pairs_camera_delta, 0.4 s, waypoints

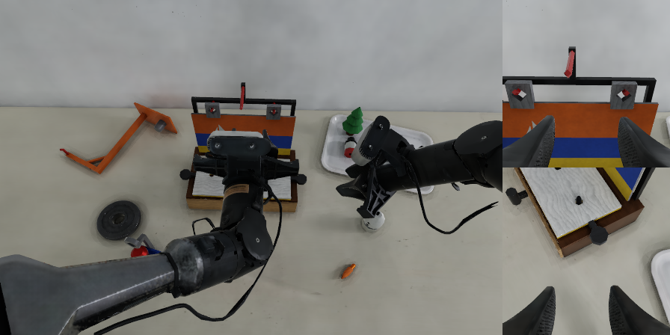R 179 24 568, -51 19 84, 52 -71 48, 38. L -4 -53 545, 5 -70 71, 100 5 -1, 47. Camera 628, 0 -58 -81

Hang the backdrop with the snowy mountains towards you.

R: position x=+31 y=+7 z=-45 rotation rx=+0.4 ry=+7.9 rz=+13.9 grip=+1 | L: position x=+44 y=-25 z=+21 rotation rx=+0.3 ry=+0.6 rz=-0.9 grip=+1
